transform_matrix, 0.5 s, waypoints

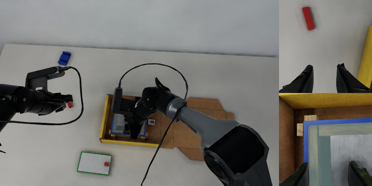R 279 27 54, -6 39 -92, 100 -3 -8, 40. L 295 236 159, 35 -11 -93, 21 -96 19, 24. Camera 14 -31 821, 45 3 -89, 6 -100 0
right matrix: 0.057 0.996 -0.064 0.279 0.922 -0.028 0.385 0.027 0.382 -0.081 -0.921 0.054; gripper: 0.040
left matrix: 0.915 0.207 0.348 0.295 0.259 -0.960 -0.110 0.236 0.311 0.191 -0.931 0.159; gripper: 0.024

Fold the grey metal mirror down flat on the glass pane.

right matrix: 0.055 0.997 -0.054 0.282 0.922 -0.030 0.387 0.028 0.384 -0.071 -0.921 0.066
